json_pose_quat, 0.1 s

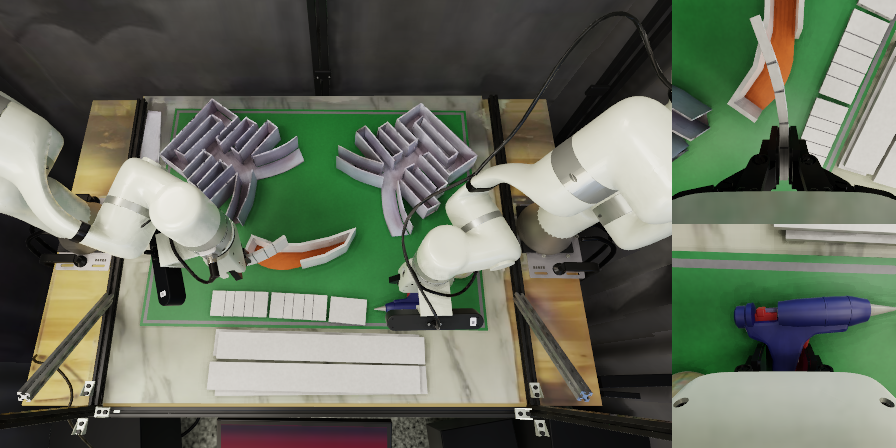R -133 -228 18, 0 0 -100, -2 100 0, 36. L -104 138 132, 3 -9 -100, -96 -29 0, 7. Camera -332 -57 970, 34 1 -94, 0 -100 -1
{"right": {"position": [-0.133, -0.228, 0.018], "rotation": [0.002, -0.010, 1.000, -0.001], "gripper": 0.036}, "left": {"position": [-0.104, 0.138, 0.132], "rotation": [0.027, 0.802, -0.595, 0.037], "gripper": 0.007}}

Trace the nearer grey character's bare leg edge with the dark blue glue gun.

{"right": {"position": [-0.133, -0.229, 0.026], "gripper": 0.022}, "left": {"gripper": 0.000}}
